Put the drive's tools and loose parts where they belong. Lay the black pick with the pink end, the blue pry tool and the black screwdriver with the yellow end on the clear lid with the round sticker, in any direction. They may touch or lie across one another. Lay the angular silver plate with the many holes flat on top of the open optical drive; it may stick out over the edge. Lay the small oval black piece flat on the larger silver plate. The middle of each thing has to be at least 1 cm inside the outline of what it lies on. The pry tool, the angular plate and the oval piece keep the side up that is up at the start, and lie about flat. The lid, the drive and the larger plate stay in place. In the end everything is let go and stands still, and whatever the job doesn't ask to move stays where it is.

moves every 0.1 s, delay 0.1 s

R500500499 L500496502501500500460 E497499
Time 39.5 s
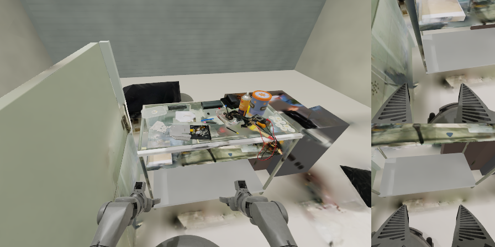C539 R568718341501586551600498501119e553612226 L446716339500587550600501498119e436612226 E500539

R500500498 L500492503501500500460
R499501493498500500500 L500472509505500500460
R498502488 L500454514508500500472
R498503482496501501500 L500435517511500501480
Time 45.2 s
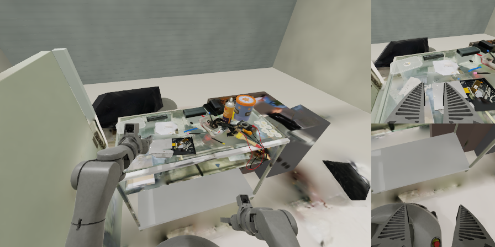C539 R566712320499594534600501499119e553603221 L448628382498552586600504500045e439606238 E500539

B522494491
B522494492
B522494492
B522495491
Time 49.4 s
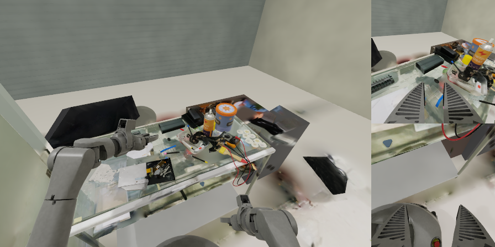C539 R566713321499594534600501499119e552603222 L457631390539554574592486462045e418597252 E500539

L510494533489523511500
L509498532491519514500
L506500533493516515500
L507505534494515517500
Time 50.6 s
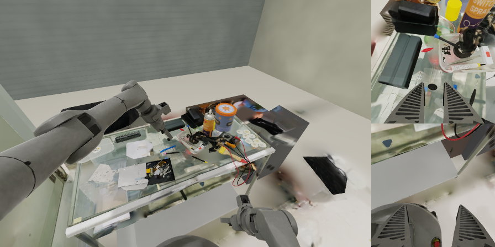C539 R566713321499594534600501499119e552603222 L473649415532590528560503420045e429550316 E500539

hold
hold
hold
hold
hold
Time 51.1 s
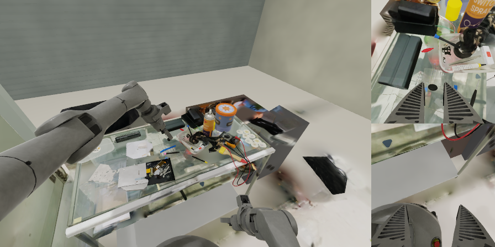C539 R566713321499594534600501499119e552603222 L473650415532590528560504420045e430551316 E500539

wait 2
L500501502500496500500
L501502504500492500500
L503507501499492499500
L505512499499493499500
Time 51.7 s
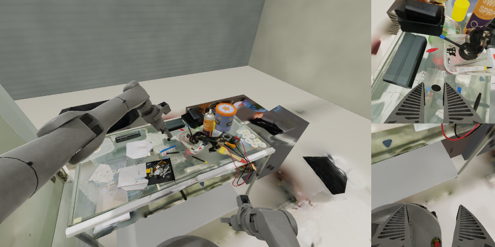C539 R566713321499594534600501499119e552603222 L472650417530590531565505424045e431551316 E500539

L503513498499496499500
L504512496
L503507497
L504505498
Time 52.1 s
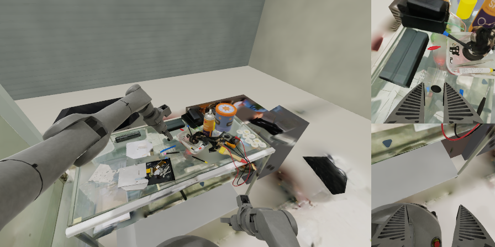C539 R566713321499594534600501499119e552603222 L472654416528590532568505427045e432553316 E500539

L504502499
L504500499
L503499499
L503499499
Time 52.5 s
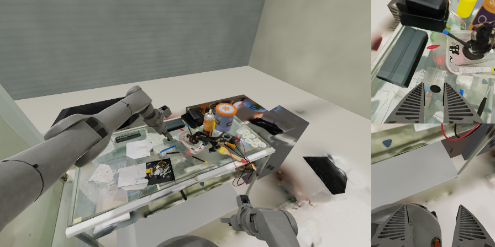C539 R566713321499594534600501499119e552603222 L473655416528590532568505427045e433553316 E500539

L503500499
hold
hold
L500502500
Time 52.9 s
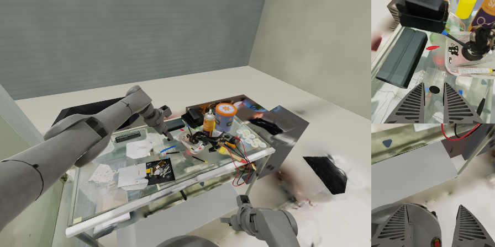C539 R566713321499594534600501499119e552603222 L473655416529590532568504427045e433553316 E500539

L500503500
L501503500
L501502500
L501502500
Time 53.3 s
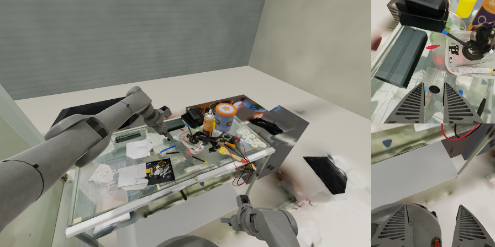C539 R566713321499594534600501499119e552603222 L473656416529590532568504427045e433554316 E500539

L500503500
hold
L501502500
L501502500
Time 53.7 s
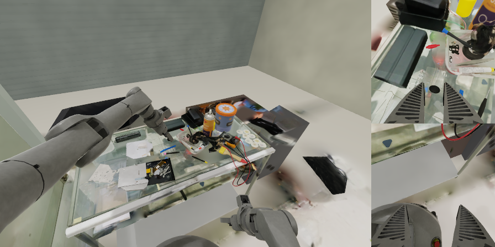C539 R566713321499594534600501499119e552603222 L473656416529590532568504427045e433554316 E500539

L501503500
L500500500
hold
hold
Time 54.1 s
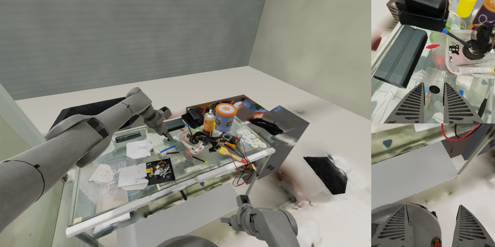C539 R566713320499594534600501500119e553604220 L473657414529590532569504427046e434554313 E500539

hold
hold
L500502499499500500487
L501502498499500500487
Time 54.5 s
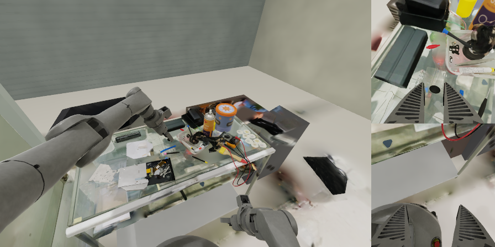C539 R566713320499594534600501500119e553604220 L473657414529590532569504428043e434554313 E500539

L501501499499500501472
L501501499500500500480
L500501500500500500488
L498501500500500500488
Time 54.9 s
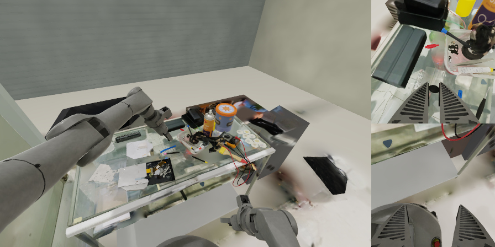C539 R566713320499594534600501500119e553604220 L474657414529590532569503427023e435554314 E500539

L499501500500500500488
L499499500
L500498500
L500492500
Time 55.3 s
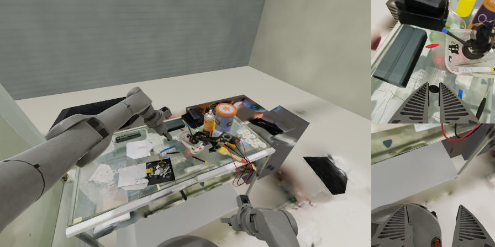C539 R566713320499594534600501500119e553604220 L473657414529590532569504428023e434554314 E500539

L500486500
L499486501
L499488502
L500493502
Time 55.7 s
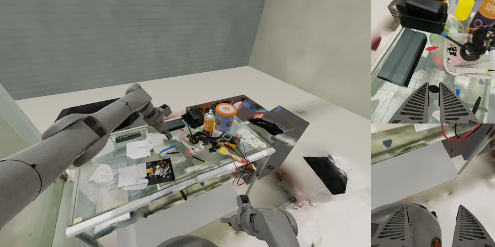C539 R566713320499594534600501500119e553604220 L473653413529590531569503428023e432553313 E500539

L500496501
hold
hold
hold
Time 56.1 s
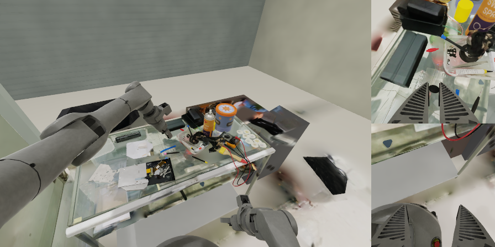C539 R566713320499594534600501500119e553604220 L473651414529590532569503428023e432553313 E500539

hold
L496500498500501500490
L492501496500502500490
L475502486500506501490
L462501477500511501490
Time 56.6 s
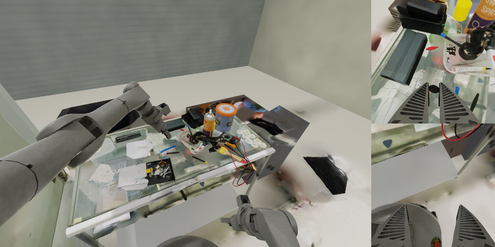C539 R567713320499594534600501500119e553604220 L471651412530590530567503426023e428553312 E500539

L443501468500514501490
L433501463500516501490
L436503465501515501490
L444504469501514501490
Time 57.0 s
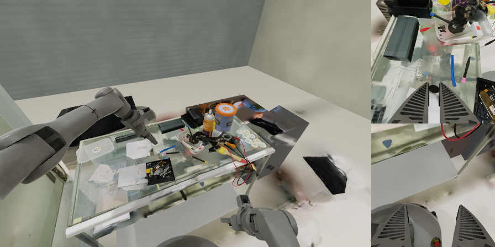C539 R566713320499594534600501500119e553604220 L452651400535591524550503414023e411554303 E500539

L465509479500509500490
L480514489500505500490
L493513494e499495501
L498509498e500493503
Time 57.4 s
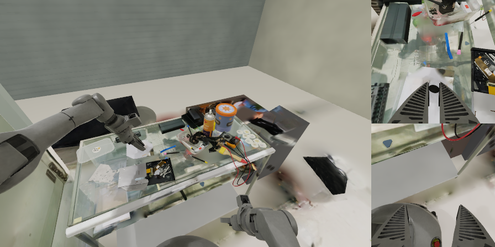C539 R566713320499594534600501500119e553604220 L440655392538591519540503408023e403553297 E500539

L496499505501499501515
L499498504501499500515
L500499502500500500512
hold
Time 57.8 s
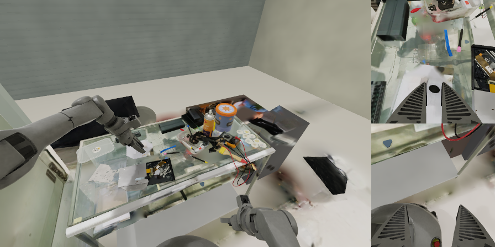C539 R566713320499594534600501500119e553604220 L439656392537591519540503408036e403551297 E500539

hold
hold
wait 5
L500495500
L501489500
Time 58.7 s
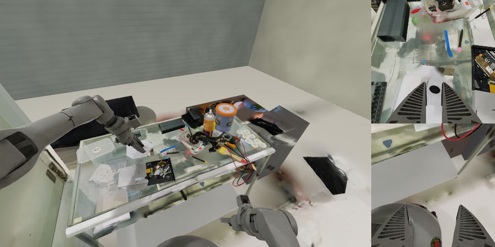C539 R566713320499594534600501500119e553604220 L439655392537591519540503408036e403551298 E500539

L510484499499502502492
L520481499499503503492
L542487498498507506500
L558495496497510509500e532487531
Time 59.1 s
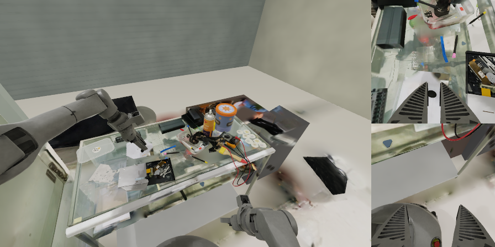C539 R566713320499594534600501500119e553604220 L445650392534593516536503407028e405548300 E500539

L573495497497512510500e546484538
L575489503498512511500
L567493503499511510500
L559496501499509508500
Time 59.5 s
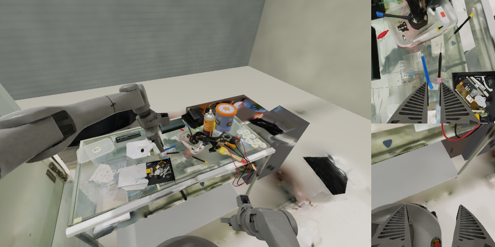C539 R567713320499594534600501500119e553604220 L471650390521598507520503402028e422544312 E500539

L537504500499506505500
L521509500500503502500e525493508
L507510500e511493504
L504503503
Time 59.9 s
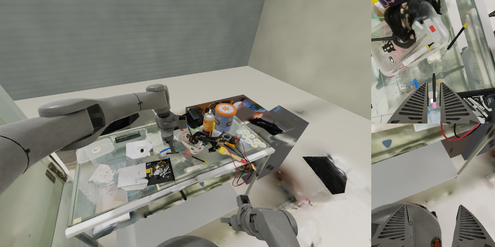C539 R567713320499594534600501500119e553604220 L484653389515599504512503401028e437542318 E500539

L502500502
L502501499
L502501498
L502501498
L502501498
L502501499
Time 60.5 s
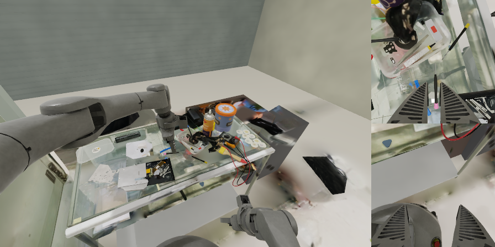C539 R567713320499594534600501500119e553604220 L485653390515599505512503401028e438541318 E500539

hold
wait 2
L500501498
L499501497500498500500
L498504497500497500500
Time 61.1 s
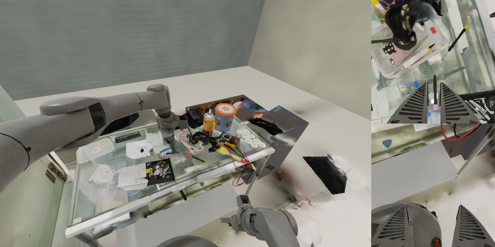C539 R567713320499594534600501500119e553604220 L485653390515599505513503401028e438541318 E500539

L498506498
L499508498e502497501
L500508499e504496502
L499503504
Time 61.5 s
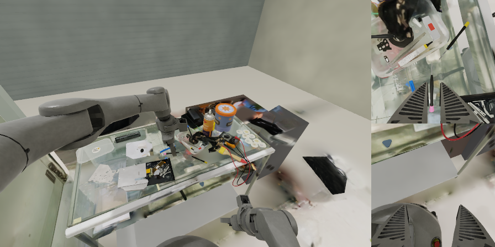C539 R567713320499594534600501500119e553604220 L485656388515599505515503401028e437542318 E500539

L500502503
L500502501
L500502500
L500502500500499500472
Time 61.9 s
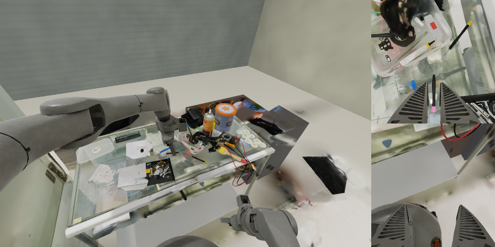C539 R567713320499594534600501500119e553604220 L484657389515599506515503401028e438541318 E500539

L500502500500499500472
L500500499499499500491
L500500500499500500493
L500500500500500500493
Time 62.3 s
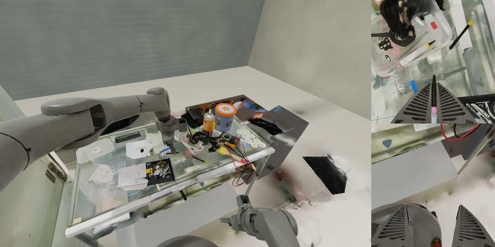C539 R567713320499594534600501500119e553604220 L484657389515599505515503401007e438541318 E500539

L500500500500500500493
L500499500
L500498500
L500491500
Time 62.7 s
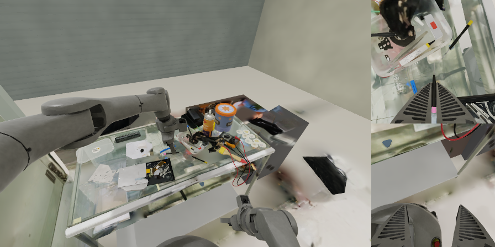C539 R567713320499594534600501500119e553604220 L484657389515599505515503401007e438541318 E500539

L500486500e495486502
L500485501e496485502
L499485505
L499492503
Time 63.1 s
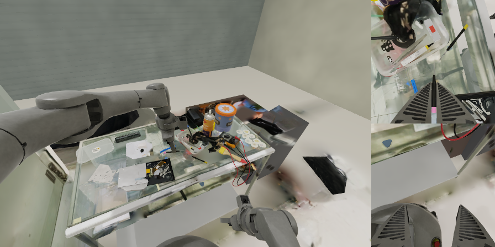C539 R567713320499594534600501500119e553604220 L485653389515599505515502401007e438538319 E500539

L499498501
hold
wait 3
L500495500
L500490500
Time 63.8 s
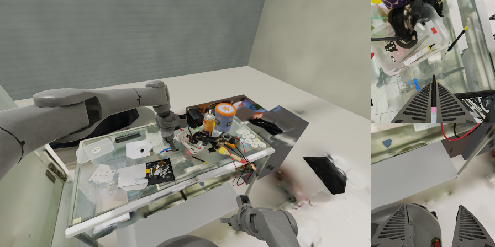C539 R567713320499594534600501500119e553604220 L485651389515599505516503401007e437536319 E500539

L491487501501499500493
L483486502502498500493
L463491506503496500493
L448496508504494501493
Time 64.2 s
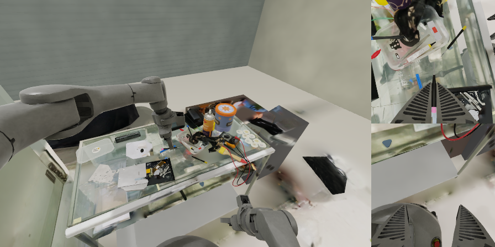C539 R567713320499594534600501500119e553604220 L480647389515599507517504402007e431534317 E500539

L435500509505492502493
L429501508506492502493
L426501507506492502493
L426501507505492502493
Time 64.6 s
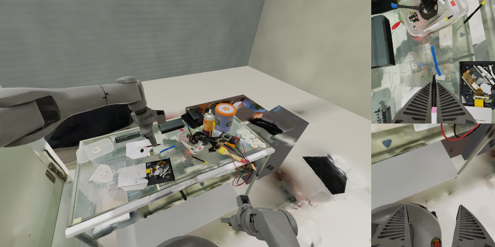C539 R567713320499594534600501500119e553604220 L455646392512598515526512404007e415533311 E500539

L427501508505492502493
L427501509506492502493
L427501509506493502493
L426501508506493503493
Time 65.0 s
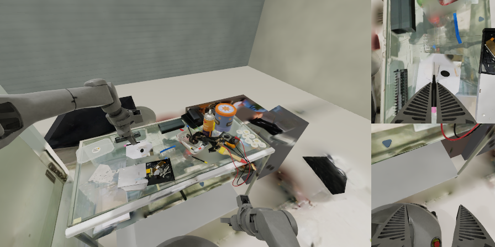C539 R567713320499594534600501500119e553604220 L427645395508597524536519409007e403533302 E500539

L424501509506492504493
L424501508505492504493
L425501508505492503493
L426501509506492504493
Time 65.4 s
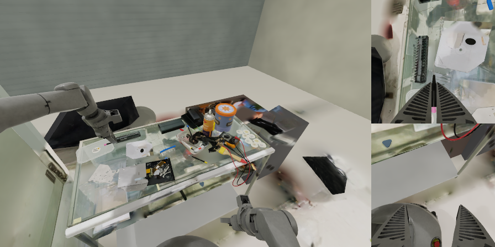C539 R567713320499594534600501500119e553604220 L398645397501595531545527415007e396533296 E500539

L435507507505493504493
L444513506504495503493e502515500
L464519504502497502493e506517504
L481529496
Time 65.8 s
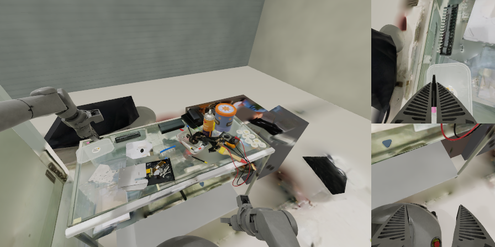C539 R567713320499594534600501500119e553604220 L374647401495592538551535422007e396535295 E500539

L493519499
L497510501
L499504501501500501514
L498502500501500501514
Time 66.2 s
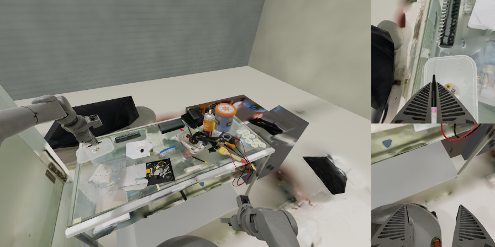C539 R567713320499594534600501500119e553604220 L372654400494593537552535422008e398539297 E500539

L498501499500500501513
hold
hold
hold
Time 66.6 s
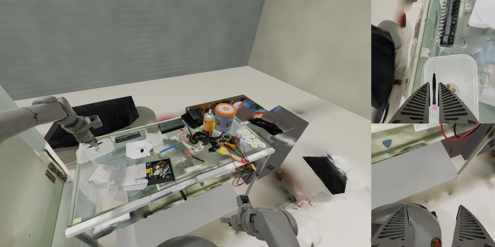C539 R567713320499594534600501500119e553604220 L371654400493592538552535422020e398539296 E500539

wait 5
L501494501
L501488501
L510479500499500499510
L520473499498500499510
L540481499497501498505
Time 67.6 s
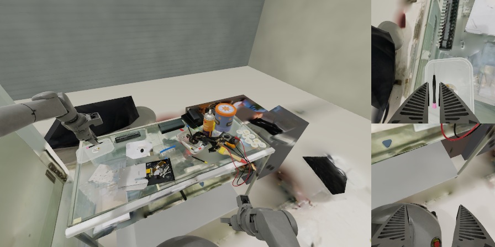C539 R567713320499594534600501500119e553604220 L375649400494593536551534421026e397537295 E500539

L555491499496501497500
L568498497495502496500
L575500497495502495500
L577500497495502495500
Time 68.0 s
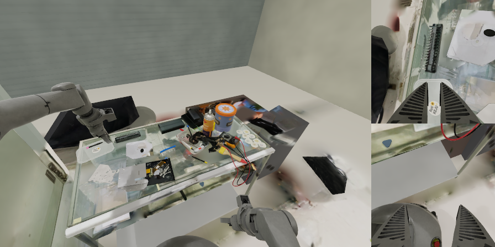C539 R567713320499594534600501500119e553604220 L396645399497595531551528419028e398535298 E500539

L578500497494502495500
L578500497494502495500e526509521
L578500497494502496500e530510522
L576503495494503496500
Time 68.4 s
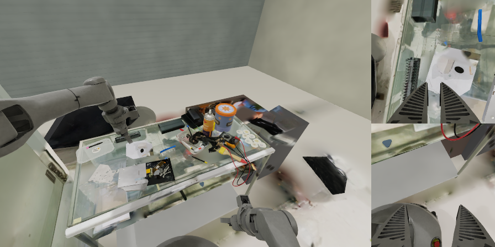C539 R567713320499594534600501500119e553604220 L425645399504597524551519416028e407537305 E500539

L576502495494503496500
L575500497494502496500
L577499497494502496500
L569503497495502496500
